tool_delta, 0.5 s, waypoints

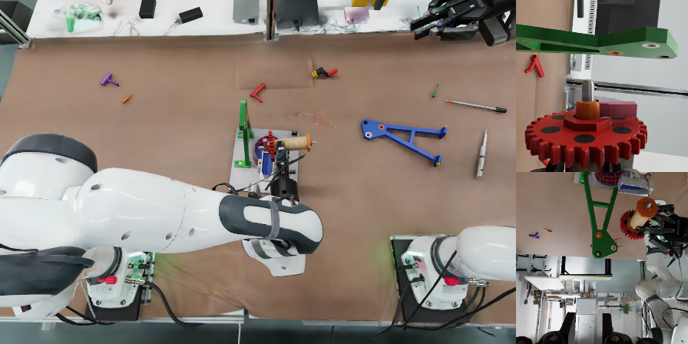R 344 436 481, -90 40 -14, 16 1 -99, 23. L 51 695 314, -3 15 99, -9 -99 14, 36. Camera 930, -3 94 33, 100 3 0

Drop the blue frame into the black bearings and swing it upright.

R500501500500500500501 L490514555475482507464
